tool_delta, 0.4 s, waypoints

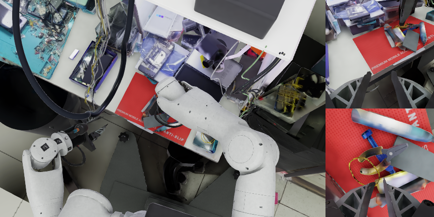R 6 1214 315, -9 99 14, -82 1 -58, 18. L -222 1176 245, 64 56 53, 58 11 -81, 36. Camera 1261, 0 97 24, 100 0 0

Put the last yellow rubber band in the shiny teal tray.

R501501507500500499482 L500500500500500500499
